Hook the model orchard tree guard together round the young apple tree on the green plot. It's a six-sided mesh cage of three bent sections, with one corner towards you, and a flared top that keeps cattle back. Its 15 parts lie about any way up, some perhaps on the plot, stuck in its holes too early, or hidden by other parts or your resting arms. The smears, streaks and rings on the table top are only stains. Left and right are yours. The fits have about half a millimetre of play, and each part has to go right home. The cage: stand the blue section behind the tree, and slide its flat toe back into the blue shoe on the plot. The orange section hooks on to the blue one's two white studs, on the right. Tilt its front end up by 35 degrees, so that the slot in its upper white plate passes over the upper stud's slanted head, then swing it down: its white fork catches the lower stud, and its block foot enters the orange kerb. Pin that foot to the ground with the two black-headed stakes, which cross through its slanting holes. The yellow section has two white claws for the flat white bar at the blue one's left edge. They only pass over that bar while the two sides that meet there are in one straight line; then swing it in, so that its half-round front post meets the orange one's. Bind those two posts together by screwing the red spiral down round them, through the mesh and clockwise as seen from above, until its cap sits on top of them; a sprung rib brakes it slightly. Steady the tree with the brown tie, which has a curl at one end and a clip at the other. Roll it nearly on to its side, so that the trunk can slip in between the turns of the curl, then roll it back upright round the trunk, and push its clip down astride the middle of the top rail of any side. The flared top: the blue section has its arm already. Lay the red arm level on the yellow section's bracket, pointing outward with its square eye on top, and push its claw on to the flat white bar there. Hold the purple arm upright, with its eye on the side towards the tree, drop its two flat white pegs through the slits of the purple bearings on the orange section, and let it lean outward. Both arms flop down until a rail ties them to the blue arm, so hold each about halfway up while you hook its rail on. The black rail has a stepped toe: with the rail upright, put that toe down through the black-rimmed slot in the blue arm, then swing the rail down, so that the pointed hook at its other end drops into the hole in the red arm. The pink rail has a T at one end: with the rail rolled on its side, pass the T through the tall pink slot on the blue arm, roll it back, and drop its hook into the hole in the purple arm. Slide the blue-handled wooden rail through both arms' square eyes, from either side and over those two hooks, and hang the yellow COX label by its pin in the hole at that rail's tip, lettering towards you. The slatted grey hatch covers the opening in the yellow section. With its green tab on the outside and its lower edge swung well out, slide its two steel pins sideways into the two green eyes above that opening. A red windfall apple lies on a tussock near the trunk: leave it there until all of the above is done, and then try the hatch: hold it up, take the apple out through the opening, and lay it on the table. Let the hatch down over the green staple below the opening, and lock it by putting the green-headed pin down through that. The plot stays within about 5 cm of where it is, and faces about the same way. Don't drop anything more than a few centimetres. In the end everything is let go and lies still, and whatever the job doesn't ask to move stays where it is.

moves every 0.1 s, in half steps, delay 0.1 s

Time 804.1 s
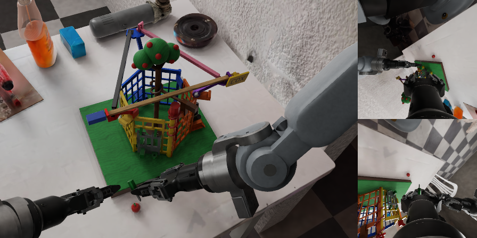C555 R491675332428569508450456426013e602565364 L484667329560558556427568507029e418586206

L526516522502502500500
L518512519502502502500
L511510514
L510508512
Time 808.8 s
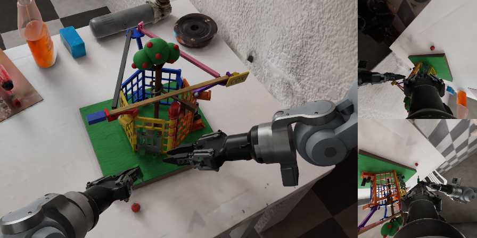C555 R510660350412547510472466410024e636561356 L495677347539552576412544516012e422611214

R516502532505502505500 L514508522515494514490
R505502507 L509510535522492520490
R503504504 L517516536524490522490
R503502504e515514495 L512520534522488522490
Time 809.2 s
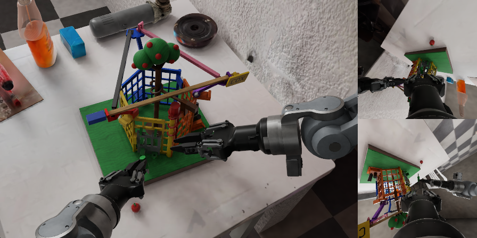C555 R511660352411545511472467410024e641564354 L497678354529545585406530516012e426620216

Re517514493 L512520534522490520490
R501500504 L510518535522490520490
L504518522513494514490
L505516515510494510490
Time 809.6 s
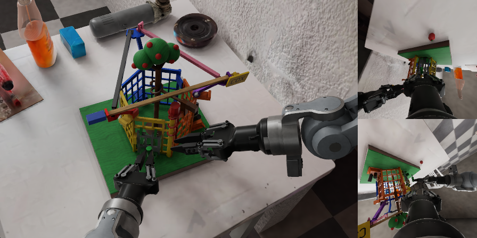C555 R511660352411545511472467410024e642565353 L500680360519535592402516514012e432632220

L498510521513494514490
L507514517510494512490
Re511510496 L499512516508494511490
Re513510495 L500512512505498507490
